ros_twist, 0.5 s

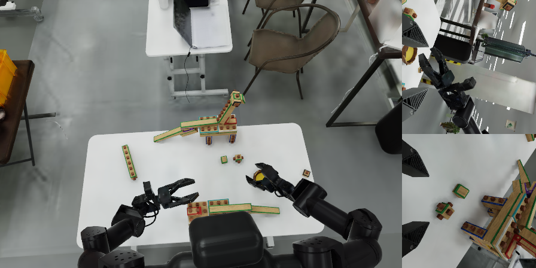R 461 -224 112, 61 46 -64, 68 -71 15, 68. L 367 53 225, 22 -97 5, -94 -20 28, 62. Camera 7 38 1464, 45 -2 -89, -7 -100 -1

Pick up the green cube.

right_twist: {linear: {x: 0.065, y: 0.034, z: -0.049}, angular: {x: 0.08, y: 0.13, z: -0.68}}
right_gripper: {position: 0.068}
left_twist: {linear: {x: -0.003, y: -0.003, z: -0.002}, angular: {x: -0.01, y: 0.00, z: 0.00}}
left_gripper: {position: 0.063}
